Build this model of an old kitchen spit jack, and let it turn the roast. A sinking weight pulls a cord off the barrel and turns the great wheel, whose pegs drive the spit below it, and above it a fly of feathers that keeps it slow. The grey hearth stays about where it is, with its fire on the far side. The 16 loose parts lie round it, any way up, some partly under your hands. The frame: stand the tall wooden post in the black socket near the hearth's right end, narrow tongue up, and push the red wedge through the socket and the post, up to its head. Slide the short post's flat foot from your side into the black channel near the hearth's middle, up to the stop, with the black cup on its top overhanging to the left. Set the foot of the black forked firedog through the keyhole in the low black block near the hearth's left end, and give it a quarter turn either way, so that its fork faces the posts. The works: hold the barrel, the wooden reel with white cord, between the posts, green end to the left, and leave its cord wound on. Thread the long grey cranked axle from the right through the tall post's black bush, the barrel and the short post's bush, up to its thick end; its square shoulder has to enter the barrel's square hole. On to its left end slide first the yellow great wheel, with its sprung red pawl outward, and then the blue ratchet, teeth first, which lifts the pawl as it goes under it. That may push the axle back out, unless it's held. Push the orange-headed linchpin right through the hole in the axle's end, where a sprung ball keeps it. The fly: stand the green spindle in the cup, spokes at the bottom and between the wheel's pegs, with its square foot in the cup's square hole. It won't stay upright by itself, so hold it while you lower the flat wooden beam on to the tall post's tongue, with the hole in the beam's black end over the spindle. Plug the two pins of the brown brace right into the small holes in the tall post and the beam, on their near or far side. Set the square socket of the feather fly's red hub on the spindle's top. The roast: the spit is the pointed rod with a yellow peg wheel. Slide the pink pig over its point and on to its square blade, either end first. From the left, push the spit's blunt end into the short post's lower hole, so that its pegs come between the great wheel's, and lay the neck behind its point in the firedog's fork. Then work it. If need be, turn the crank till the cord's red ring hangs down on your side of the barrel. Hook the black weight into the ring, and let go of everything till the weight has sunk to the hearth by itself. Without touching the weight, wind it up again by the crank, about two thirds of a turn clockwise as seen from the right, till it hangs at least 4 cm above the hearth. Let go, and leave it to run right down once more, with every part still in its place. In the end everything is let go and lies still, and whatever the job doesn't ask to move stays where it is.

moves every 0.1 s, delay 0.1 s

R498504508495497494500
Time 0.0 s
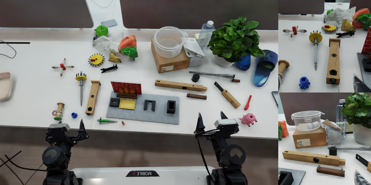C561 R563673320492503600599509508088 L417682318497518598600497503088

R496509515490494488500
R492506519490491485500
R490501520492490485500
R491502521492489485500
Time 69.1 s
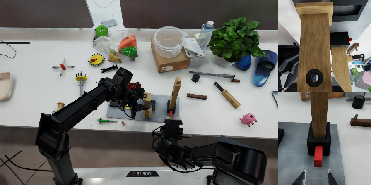C561 R528705324512537592599499488025 L501686335570571494512496599036

L500511494495501499490
L500510494496501500490
L499510495496500500490
L499510494496500501490
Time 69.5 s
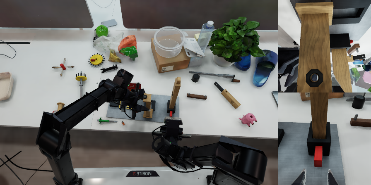C561 R528705324512537592599499488025 L502688335571570494512496599036

L498510494496500501490
L497509494495500502490
L497509494495500503490
L496509494495500503490
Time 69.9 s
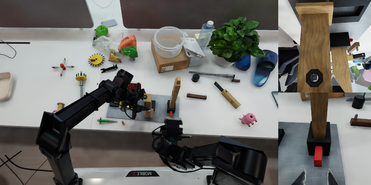C561 R528705324512537592599499488025 L503688335572569494512496599036

L496510494495500503490
L497509494496500502490
L497508494496500502490
L497511493495499502490
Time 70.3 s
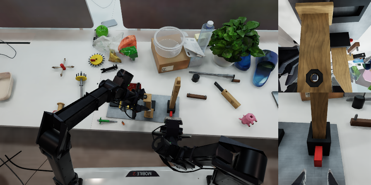C561 R528705324512537592599499488025 L503688335572569494512496599036

L496513492494499503490
L497514492494499503490
L496517491494499504490
L496519490493499504490
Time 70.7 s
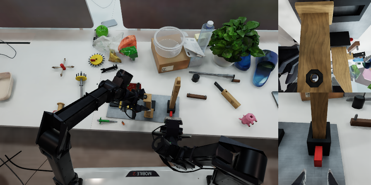C561 R528705324512537592599499488025 L503688335573568494512496599036

L496520490493499505490
L496519493493499506490
L496519497494499506490
L495519497494499507490
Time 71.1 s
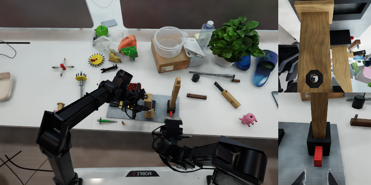C561 R528705324512537592599499488025 L503688335575566492513497599036

L495519499495499507490
L495519502496498507490
L494519502497498507490
L494520503498498507490
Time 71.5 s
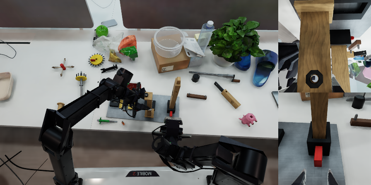C561 R528705324512537592599499488025 L504687336575565490513501599036

L494519506499498508490
L493519507500498508490
L493519508501498508490
L493519510503497508490
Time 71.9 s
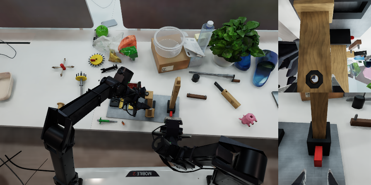C561 R528705324512537592599499488025 L504687337575565488513503599036

L493519511503497508490
L492518514504497508490
L492518516505497508490
L491518516505497508490
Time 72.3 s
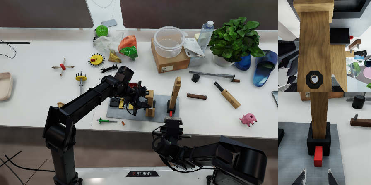C561 R528705324512537592599499488025 L505687338576564487514503599036

L491517517505496508490
L491517518505496508490
L491517518506496508490
L490517519506496509490
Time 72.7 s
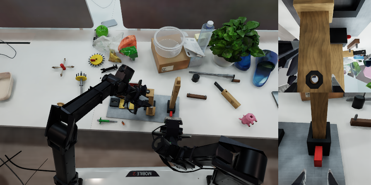C561 R528705324512537592599499488025 L505687339576564487514503599036

L490517521506496509490
L490517520506496509490
L489517519505496509490
L489516519505495509490
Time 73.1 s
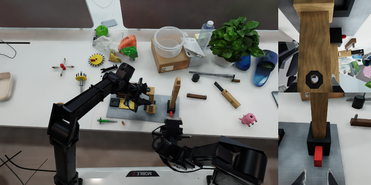C561 R528705324512537592599499488025 L506687342576564488515501599036

L489516519505495508490
L489516520505495508490
L489516521505495509490
L489516519505496509490
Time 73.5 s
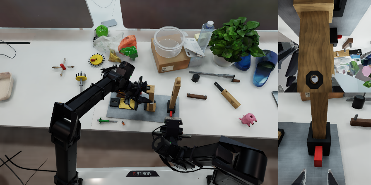C561 R528705324512537592599499488025 L506687344576564489514500599036

L488516516505496509490
L488516514505496508490
L488516513505495508490
L488516513505495508490
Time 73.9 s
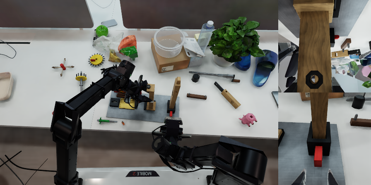C561 R528705324512537592599499488025 L506687345576564489515500599036

L489516513505495509490
L489516513505496509490
L489516513505496509490
L489516513504496509490
L489517510503496509490
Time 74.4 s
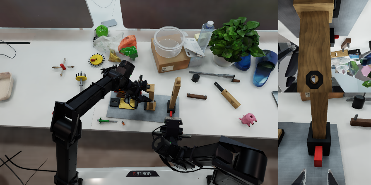C561 R528705324512537592599499488025 L506687346576564489515500599036

L489518507502496509490
L489519504501496509490
L489520501500496509490
L488520499499496510490
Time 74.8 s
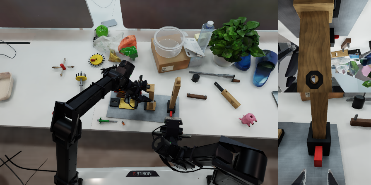C561 R528705324512537592599499488025 L506687346576564489514500599036

L489521496498497510490
L489520500499497510490
L489518504501497510490
L489519504500497510490
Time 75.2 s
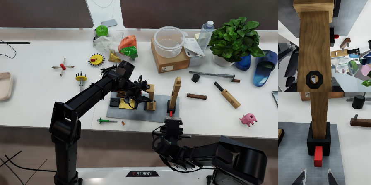C561 R528705324512537592599499488025 L506687345576564490514499599036

L489518506501496509490
L489517509503496509490
L488517509503496509490
L488516511504496509490
L488515514505496509490
L488515514505496509490
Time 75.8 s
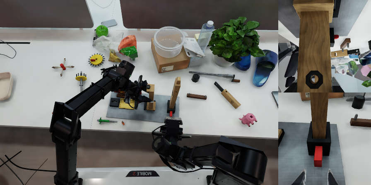C561 R528705324512537592599499488025 L506687345576564490514499599036

L488515514505496509490
L488515514505496509490
L488515513505496508490
L488515513505496508490
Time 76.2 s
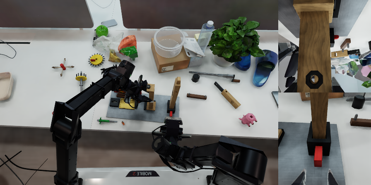C561 R528705324512537592599499488025 L506687346576564489514500599036

L489515513505496508490
L489516513505496509490
L488515513505496509490
L488515513505496508490
L489517510504496509490
L489518507503496509490
L489518504501496509490
L489519502500496509490
L488520499499497510490
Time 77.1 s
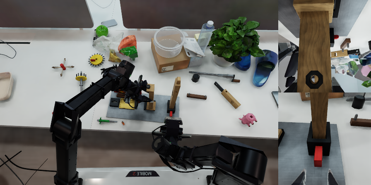C561 R528705324512537592599499488025 L506687346576564489514500599036

L489521496498497510490
L489520501499497510490
L489518505501497509490
L489517508502497509490
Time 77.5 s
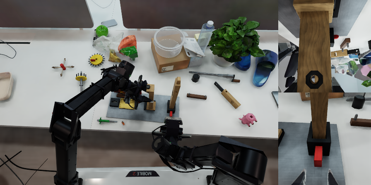C561 R528705324512537592599499488025 L506687345576564490514499599036

L489516511503496509490
L488516511504496509490
L488515513505496508490
L488514516506496508490
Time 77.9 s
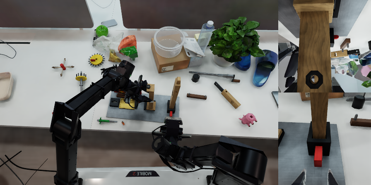C561 R528705324512537592599499488025 L506687346576564489514500599036

L488514517507496508490
L488514517507496508490
L488514517507496508490
L488514517507496508490
L489514516507496508490
L489514516507496508490
L488514516507496508490
L488514516507496508490
L489514516507496508490
L489515512505496509490
L489517509504496509490
L489518505502497509490
L489519502501497509490
L489521499499497510490
L489522496497497510490
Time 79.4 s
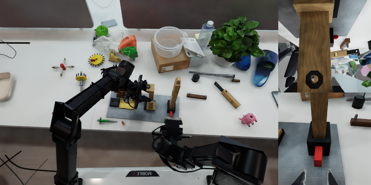C561 R528705324512537592599499488025 L506687346576564490514499599036

L489520500499497510490
L489519504501497509490
L489518507502497509490
L489517509503496509490
L489517508502496509490
L489516511503496509490
L488515514505496509490
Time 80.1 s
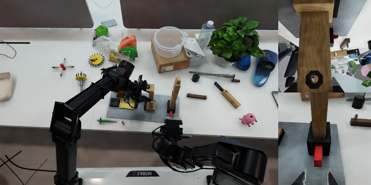C561 R528705324512537592599499488025 L506687346576564490514499599036

L489515513505496509490
L489514515506496508490
L488513518508496508490
L488513518508496508490
L488513518507496508490
L488513518507496508490
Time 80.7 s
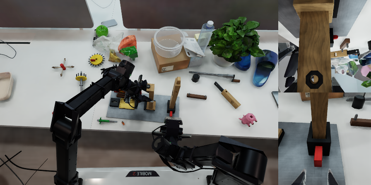C561 R528705324512537592599499488025 L506687346576564490514500599036

L489513517508496508490
L489513515507496508490
L489513515507496508490
L489513515507496508490
L489513515507496508490
L489513515507496508490
L490513512506497507490
L491512509504497506490
L492512507503497506490
L493511504501498505490
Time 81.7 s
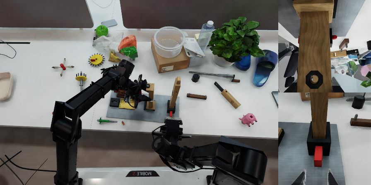C561 R528705324512537592599499488025 L506687347576564490514500599036

L494511502500498504490
L495510501499499504490
L494511501500498504514
L494511501500498505514
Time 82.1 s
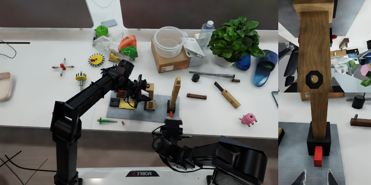C561 R528705324512537592599499488025 L506688347577563490514500599036

L494510501500498505513
hold
L500497502
L500497502
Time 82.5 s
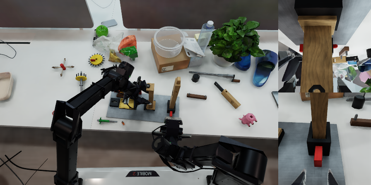C561 R528705324512537592599499488025 L504691346573567490512501599049

L500497502
L500498501
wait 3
L503491500501501502500
L506483500502501505500
L506487499501501504460
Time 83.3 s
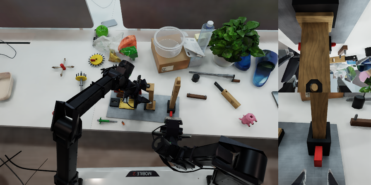C561 R528705324512537592599499488025 L505688347572568491512500599049

L502499496499501502460
L499505498498500501463
L499505499498500501464
L499505499498500501464
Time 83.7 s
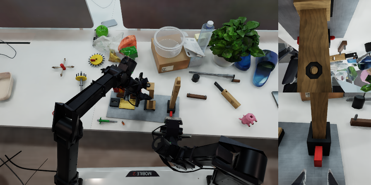C561 R528705324512537592599499488025 L506685347571570492513498599036

L499505498
L499505498
L499504498
L499504499
L499504499
L499503499
L499503500
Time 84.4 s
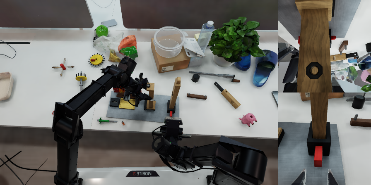C561 R528705324512537592599499488025 L506685347572569491513500599036

L500503500
L499503500
L498493496
L497483493501499500490
L494485480
L494486470
L500486479501501496490
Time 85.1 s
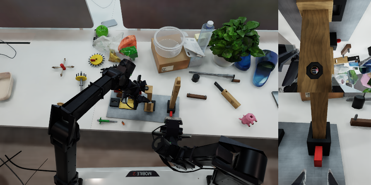C561 R528705324512537592599499488025 L504685344569572491512501599036

L502487484501501495490
L500487484502500495490
L500487481501501495490
L503487487501501495490
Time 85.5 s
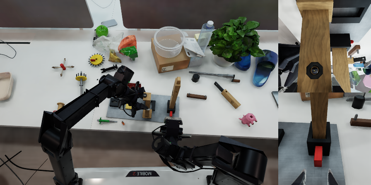C561 R528705324512537592599499488025 L501685335568572491512501599036

L505489497503501494490
L506491502504501493490
L507491503503501494490
L507490504503501494490
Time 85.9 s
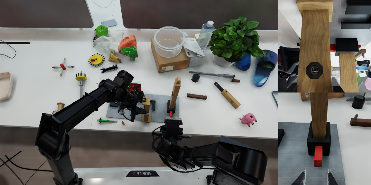C561 R528705324512537592599499488025 L500688331567573490512503599036

L507491504503501494490
L507494503503501494490
L507495503502501494490
L506497503502501495490
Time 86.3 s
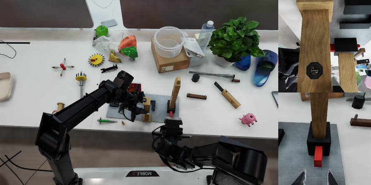C561 R528705324512537592599499488025 L501689332569572491512501599036

L504496502502501496490
L504496502501500497490
L503496502
L503496502
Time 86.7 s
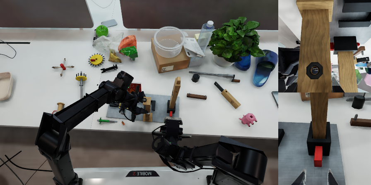C561 R528705324512537592599499488025 L501689332570571491512501599036

L503496502
L503496502
L503496502
L502496501
L502496501
L502496501
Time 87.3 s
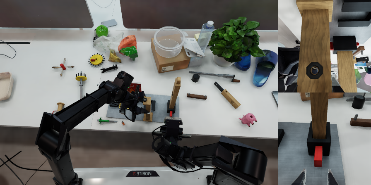C561 R528705324512537592599499488025 L502689332570570491512501599036

L501497500
L501497500
L501497500
L501497500
L501498500
L501498500
L501498500
L501498500
L501498499
hold
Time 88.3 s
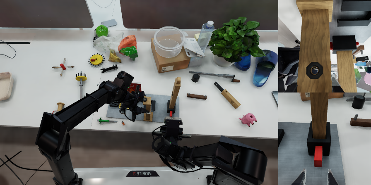C561 R528705324512537592599499488025 L502689332571570491512500599036

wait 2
L500500501
L501500503
L501501504
L500503504
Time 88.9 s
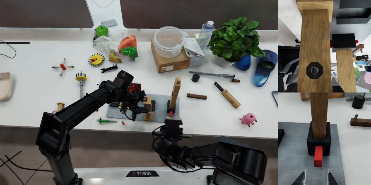C561 R528705324512537592599499488025 L503688333571570491512500599036

L499504506
L499502508
L499502507
L499502506
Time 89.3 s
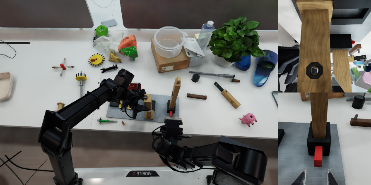C561 R528705324512537592599499488025 L503688335571569491512500599036

L499501508
L500501508
L500500510503500500490
L500500512505500500490
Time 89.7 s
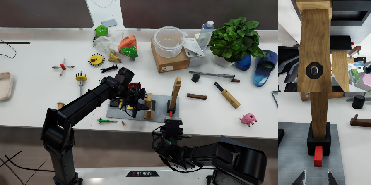C561 R528705324512537592599499488025 L503689336571570489512503599036

L500499513505500499490
L500499515506500499490
L501499516506500499490
L500498511505500500490
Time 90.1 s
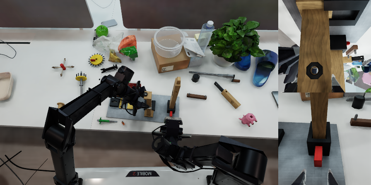C561 R528705324512537592599499488025 L503689339572569491512501599036

L500498511504500500490
L500497512504500500490
L499497511504500500490
L499497511504500500490
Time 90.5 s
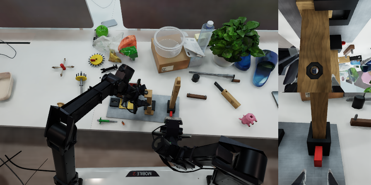C561 R528705324512537592599499488025 L503689341571570492512499599036

L500497513505500500490
L500496513505500499490
L499496513504499499490
L499496514505499499490
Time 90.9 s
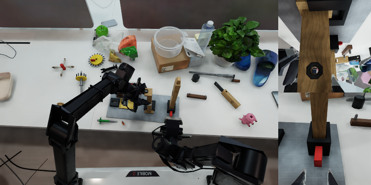C561 R528705324512537592599499488025 L504689343571570492512499599036

L499495513505500499490
L500495514505500500490
L499495516505500500490
L499495515505500499490
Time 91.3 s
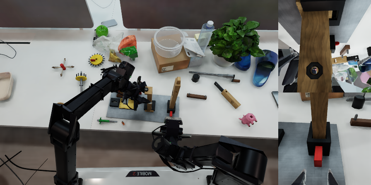C561 R528705324512537592599499488025 L504689345571570492512499599036

L499495515506499499490
L499494515506499499490
L499494516506500499490
L499495515506500499490
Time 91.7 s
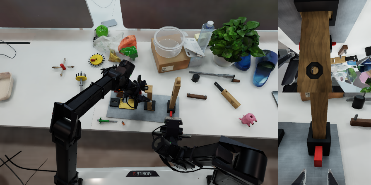C561 R528705324512537592599499488025 L504689347571570492512499599036

L499495513507500499490
L499495513507499499490
L499495513507499499490
L499495513507499499490
L499495513507499499490
L499495513507499499490
L499495512507500499490
L499496509505500499490
L499497506503500499490
L500498503502500499490
L500497503502500499514
L500497504502500499514
